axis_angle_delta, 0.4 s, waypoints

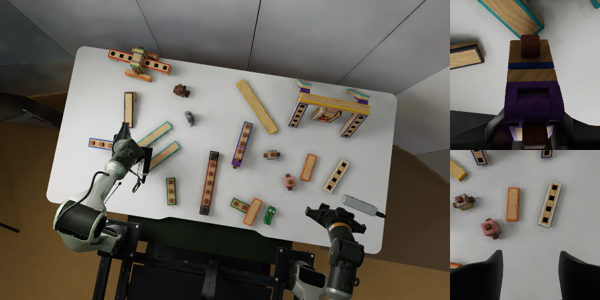R 216 -335 239, 44 -4 -90, -13 -99 -2, 46. L 287 351 94, 11 45 -89, -99 -3 -14, 31. Camera 210 -23 1295, 11 2 -99, 18 -98 0

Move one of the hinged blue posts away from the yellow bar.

right position: 0.0 0.0 0.0; rotation: 0.83 0.55 -0.11 0.1; gripper: 4.7
left position: -5.3 1.9 -1.6; rotation: 0.24 0.67 0.70 7.4; gripper: 0.0
